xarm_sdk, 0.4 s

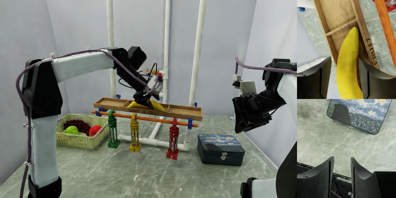R 181 -316 233, 65 19 -74, 29 -96 1, 25. L 307 -16 273, 8 -72 -69, -66 48 -58, 43. Camera -321 -11 520, 94 3 -35, 3 -100 0
right.set_servo_cartesian([180.7, -315.7, 232.8, 179.5, -42.3, 17.3])
right.set_gripper_position(239)
left.set_servo_cartesian([306.8, -16.2, 273.1, -140.1, -25.9, -145.9])
left.set_gripper_position(414)

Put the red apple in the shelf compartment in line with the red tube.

right.set_servo_cartesian([180.6, -315.5, 232.9, 179.5, -42.3, 17.3])
right.set_gripper_position(242)
left.set_servo_cartesian([304.9, -1.5, 336.7, -139.2, -26.5, -145.6])
left.set_gripper_position(416)
